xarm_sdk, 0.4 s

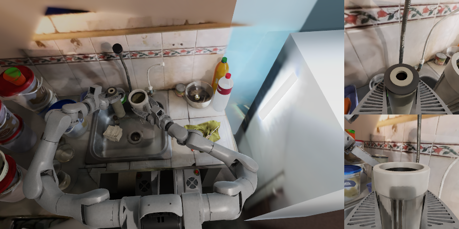R 600 115 235, 75 64 -17, 66 -74 10, 106. L 655 270 262, 73 -35 -59, -43 -90 0, 68. Camera -94 -47 1230, 52 -1 -85, -6 -100 -2
right.set_servo_cartesian([599.8, 115.2, 235.1, 149.5, -78.5, 71.7])
right.set_gripper_position(750)
left.set_servo_cartesian([655.2, 270.1, 262.1, -180.0, -53.8, -25.4])
left.set_gripper_position(480)

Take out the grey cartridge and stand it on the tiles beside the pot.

right.set_servo_cartesian([596.5, 129.1, 215.5, 157.9, -79.0, 63.5])
right.set_gripper_position(604)
left.set_servo_cartesian([667.3, 264.1, 263.7, -179.5, -54.3, -27.0])
left.set_gripper_position(371)
